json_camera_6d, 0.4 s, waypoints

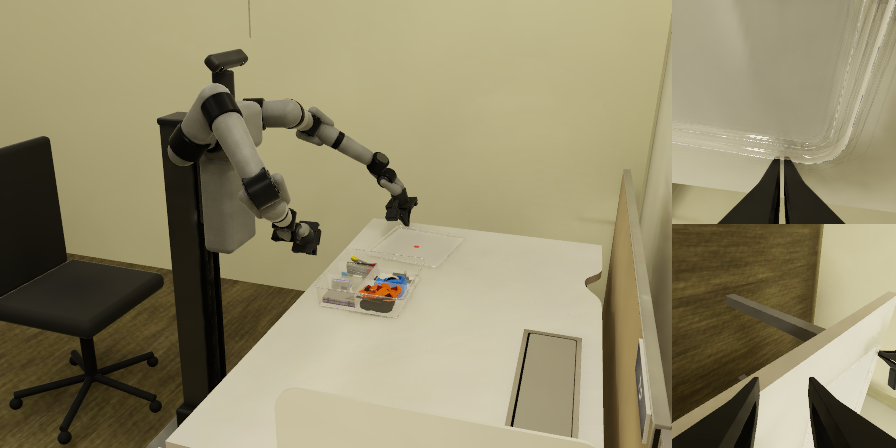R -66 76 2123, 30 42 85, 23 -90 37, 31. L 254 -1 2433, 28 85 44, -87 3 49, 2. Camera 850, 0 -94 -34
{"right": {"position": [-0.066, 0.076, 2.123], "rotation": [-0.925, -0.086, 0.370, 0.230, -0.902, 0.367], "gripper": 0.031}, "left": {"position": [0.254, -0.001, 2.433], "rotation": [-0.405, 0.524, -0.749, -0.870, 0.030, 0.492], "gripper": 0.002}}

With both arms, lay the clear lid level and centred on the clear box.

{"right": {"position": [-0.066, 0.076, 2.123], "rotation": [-0.926, -0.085, 0.368, 0.229, -0.901, 0.368], "gripper": 0.032}, "left": {"position": [0.230, 0.007, 2.419], "rotation": [-0.344, 0.469, -0.813, -0.917, 0.017, 0.398], "gripper": 0.002}}
